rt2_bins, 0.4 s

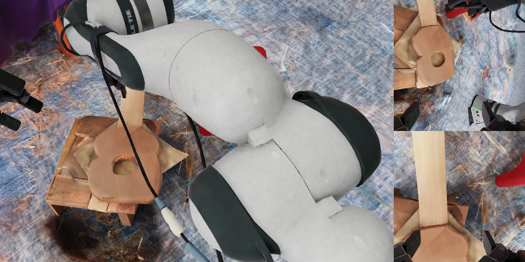R 596 99 231, -9 -4 -100, -3 -100 4, 89. L 423 281 381, -10 -70 -70, -9 -70 71, 89. Camera 3 -4 949, 56 -2 -83, -3 -100 1

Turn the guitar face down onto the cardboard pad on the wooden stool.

0 128 128 128 129 127 128 0 128 128 128 128 128 128 0
